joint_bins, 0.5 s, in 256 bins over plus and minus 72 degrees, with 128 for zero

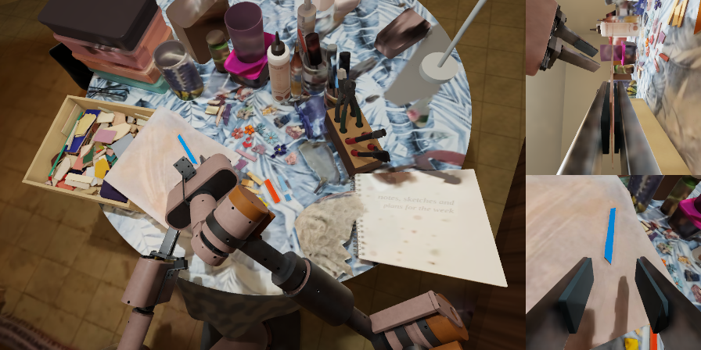R joints 143 -92 -137 -89 23 79 10, 525 37 178, 62 41 -68, 66 -73 17, 35. L joints -68 -88 151 -99 111 50 -5, 394 77 136, 98 -18 -1, -1 0 -100, 2. Camera 330 -190 734, 31 13 -94, 9 -99 -11

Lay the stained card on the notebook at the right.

122 150 102 93 98 116 117 117 128 128 128 128 128 128 128 0
